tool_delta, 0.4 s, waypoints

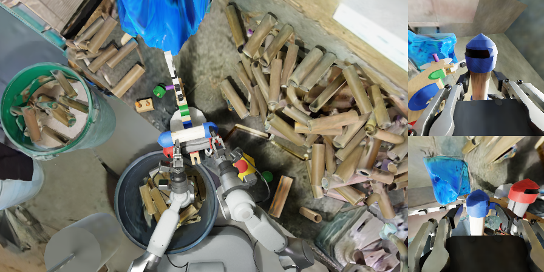R 26 1050 92, -33 52 79, 10 85 -52, 76. L -100 1057 78, 3 -56 83, 10 -82 -56, 46. Camera 1321, 0 100 8, 100 0 0

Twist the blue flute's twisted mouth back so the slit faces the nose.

R545490453501501500516 L500494500516500497454
